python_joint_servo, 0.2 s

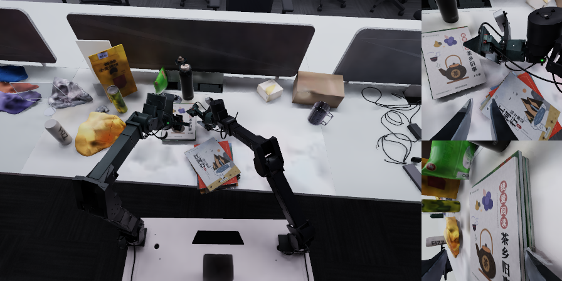R joints 32 151 126 -6 -23 60, 549 126 70, 45 75 -49, 0 -55 -84, 88. L joints -17 87 80 -39 9 -5, 400 167 232, 61 -34 -72, -30 -93 19, 22. Camera -166 26 978, 54 1 -84, 3 -100 1
right.servo_j([0.550, 2.639, 2.193, -0.110, -0.393, 1.042])
right.gripper.move(0.088)
left.servo_j([-0.295, 1.519, 1.393, -0.676, 0.153, -0.080])
left.gripper.move(0.022)

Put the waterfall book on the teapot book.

right.servo_j([0.529, 2.579, 2.129, -0.123, -0.414, 1.024])
